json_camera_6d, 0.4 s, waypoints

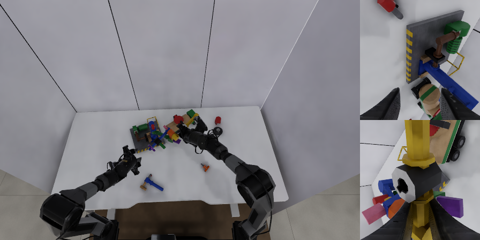R 1 65 1005, -50 -10 86, 58 70 42, 16. L -215 173 1021, 18 -22 96, -36 -92 -14, 41. Camera 1071, -1 -56 -83
{"right": {"position": [0.001, 0.065, 1.005], "rotation": [0.638, -0.712, 0.293, 0.583, 0.695, 0.421], "gripper": 0.016}, "left": {"position": [-0.215, 0.173, 1.021], "rotation": [-0.915, 0.321, 0.246, -0.361, -0.922, -0.138], "gripper": 0.041}}

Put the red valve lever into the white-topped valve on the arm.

{"right": {"position": [0.000, 0.065, 1.001], "rotation": [0.623, -0.758, 0.192, 0.639, 0.635, 0.435], "gripper": 0.000}, "left": {"position": [-0.250, 0.177, 1.048], "rotation": [-0.967, 0.114, 0.230, -0.096, -0.992, 0.087], "gripper": 0.041}}
